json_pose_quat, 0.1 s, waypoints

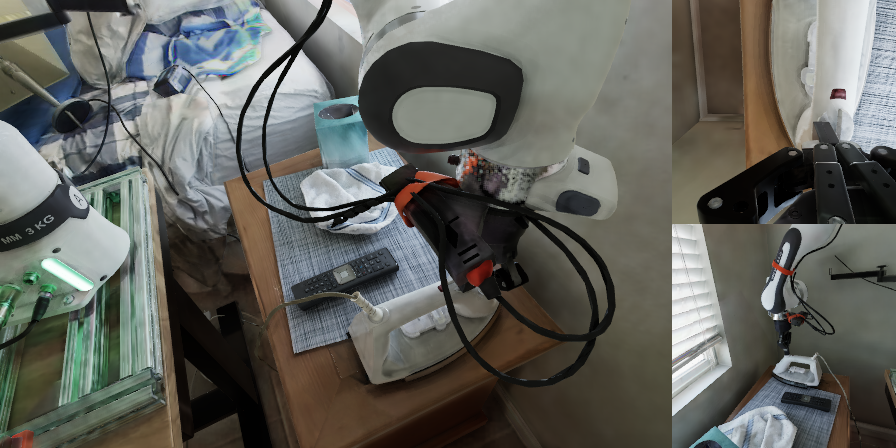R 489 -302 137, -8 0 -100, 2 100 -1, 0. Camera 280 -492 557, 17 65 -74, 91 -40 -14
{"arm": {"position": [0.489, -0.302, 0.137], "rotation": [0.038, -0.010, -0.999, 0.002], "gripper": 0.000}}

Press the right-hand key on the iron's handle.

{"arm": {"position": [0.480, -0.284, 0.205], "rotation": [0.045, -0.010, -0.999, -0.002], "gripper": 0.037}}
